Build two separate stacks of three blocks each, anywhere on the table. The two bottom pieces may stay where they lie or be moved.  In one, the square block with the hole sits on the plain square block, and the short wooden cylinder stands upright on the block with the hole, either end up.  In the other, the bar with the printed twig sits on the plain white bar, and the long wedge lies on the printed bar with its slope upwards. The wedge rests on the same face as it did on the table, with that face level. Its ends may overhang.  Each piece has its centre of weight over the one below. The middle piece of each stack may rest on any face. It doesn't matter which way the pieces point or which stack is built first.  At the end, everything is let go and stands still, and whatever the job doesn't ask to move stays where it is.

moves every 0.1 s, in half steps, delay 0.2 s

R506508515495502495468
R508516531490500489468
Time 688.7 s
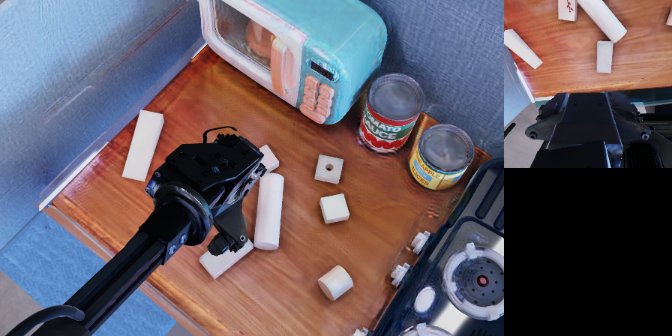C566 R489660310480598504438484577044

R513528549483500482480
R513536561481500478500
R507530551486496484500
R507530551486496484500
R512534557481500478500
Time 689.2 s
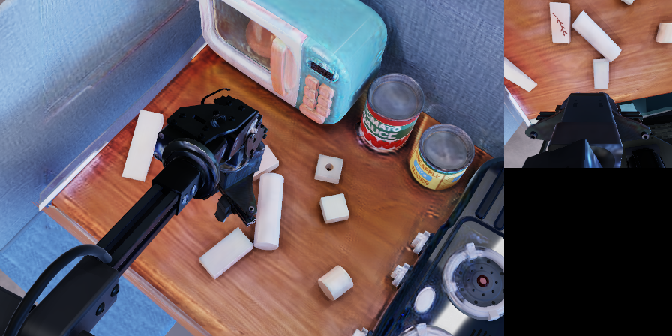C566 R494665319492599492440502580018

R507530550486500484500
R505534550484498484500
R510532553481500480500
R507532550484500484500
R502530540486498486500
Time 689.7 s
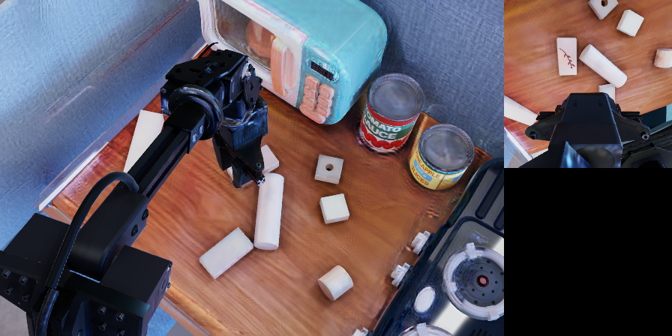C566 R499673333510597477445525580018

R503524534486498486500
R500520530488500488500
R498520527491500491500
R497516523493498493500
R496510515495498495500
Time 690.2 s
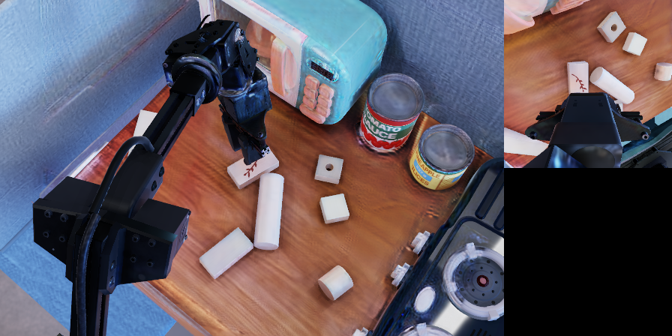C566 R501678339519593468450537578018

R495508509495498497500
R493510505495498495500
R493514505495500493500
R493516507493498495500
R493514507493498495500
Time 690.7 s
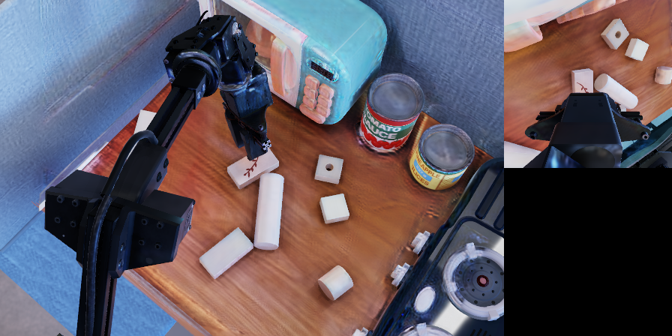C566 R502681341524590464453543577018

R493508505
R492502503
R492498503
R492500503
R493498505
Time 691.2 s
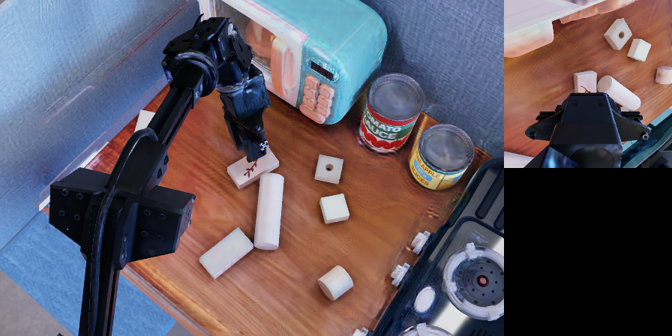C566 R502682341525589461453546575018

R494498503
hold
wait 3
R500518498
R499536496500498502500
R497542496
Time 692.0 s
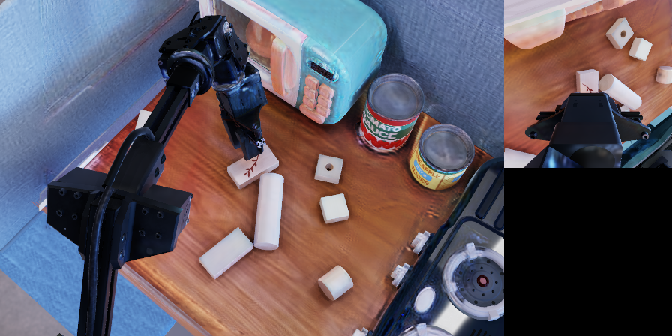C566 R501683342526589462453546575018

R497538494
R497528496
R498522498
R490516501
R484514504
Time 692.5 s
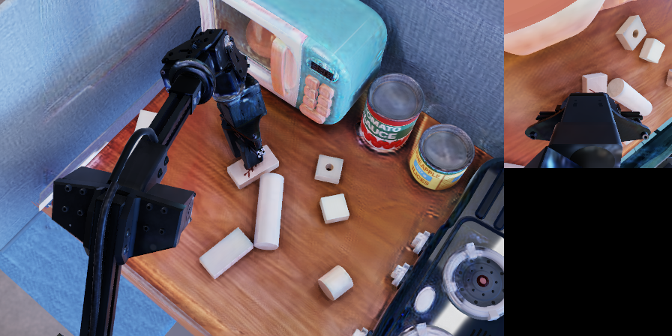C566 R501688341526589462453546575018

R473514508
R463514511
R456514514
R452514515
R453514513
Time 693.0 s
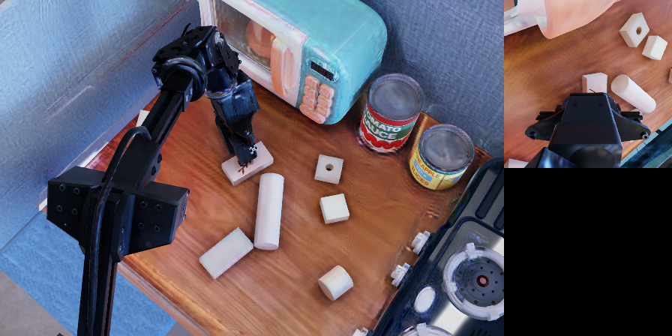C566 R498688343528588463453546575018

R455514510
R465514507
R474512504
R484498500510498511500
R488482500523500519500
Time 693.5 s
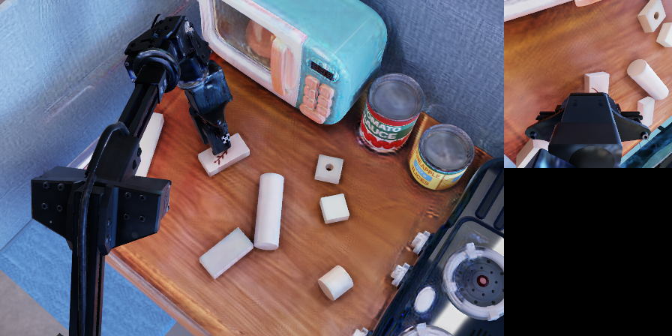C566 R491688346528589464452546575018

R495474495529500522531
R509468489529502520531
R514470484529502520519
R520470485533504520500
R516478486529504516500
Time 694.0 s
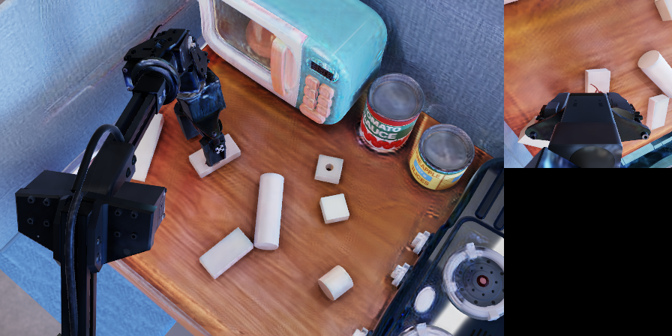C566 R488686344513597481446523581048

R514484488524504515500
R513488490520502513500
R509490493513502508500
R506492497507504503500
R502494502
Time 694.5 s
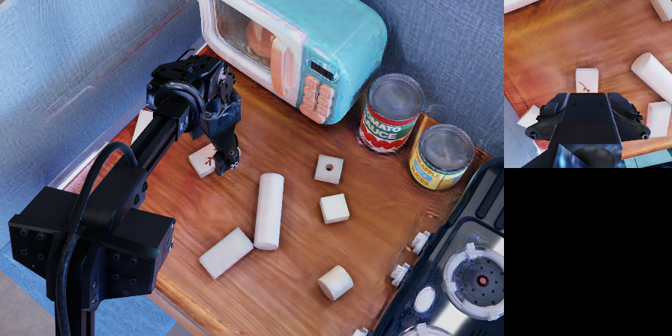C566 R491683342501600498445502583048

R502496502
R502496502
R500496502
R502496502
hold
hold
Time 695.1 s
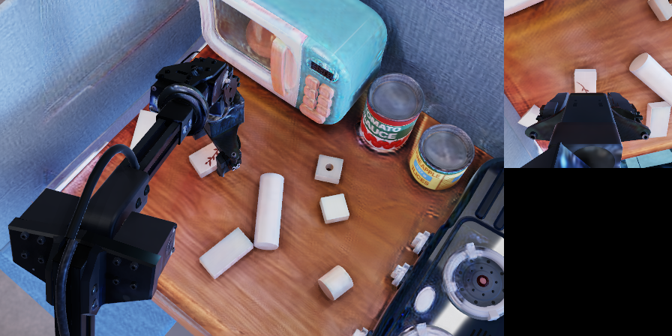C566 R491683342501600499446501584048

hold
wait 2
R494510499
R490520497
R483530496498498498500
R483536496
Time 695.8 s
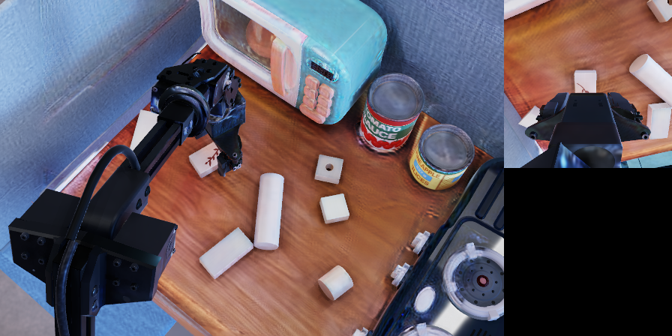C566 R491684342501600501446500584048

R488534498
R489532495
R493526495
R495520497
R496514499496500501469
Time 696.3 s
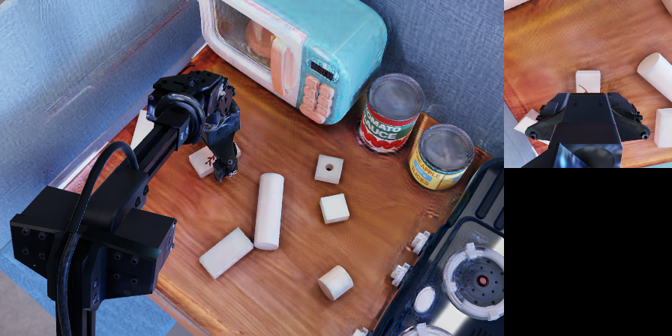C566 R489688342502600502445499584048

R495512497496500501469
R495510497496498501480
R496508499496500501488
R496508499496500501488
R495508497496498501488
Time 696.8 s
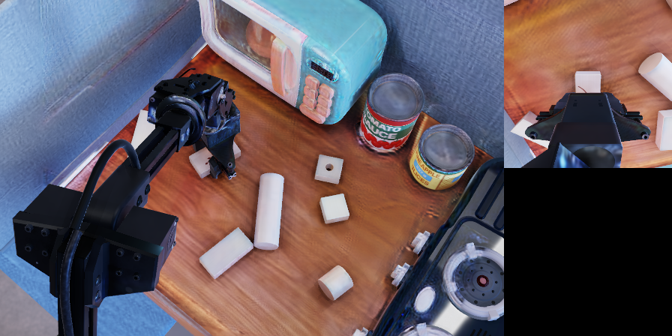C566 R489689342501600502446499584030

R498498500
R503486504
R503470481498488500490
R507454461500476500490
R510456440502474500490
R515460433504474499490
R518468429502476500490
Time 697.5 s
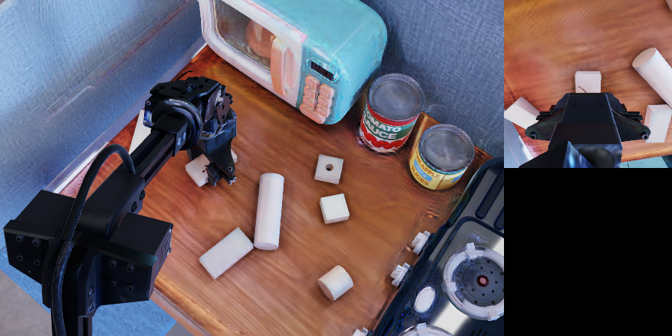C566 R489684333500600498432501573030

R519474431504476499490
R517480433506476497490
R517484437504480497490
R513488460502488500490
R512492470504488499490
